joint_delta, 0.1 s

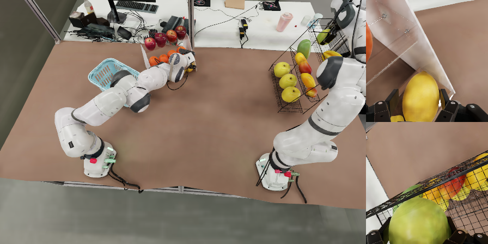R joints -8 18 -17 -80 9 110 90, 669 -773 396, 21 -3 -98, -89 42 -20, 80. L joints -57 69 26 -67 -34 169 -4, 727 11 43, 58 -26 -77, -33 -94 6, 69. Camera -286 2 1112, 44 2 -90, 7 -100 1

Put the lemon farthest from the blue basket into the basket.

R506483499466497518509460 L498502505502501496498499
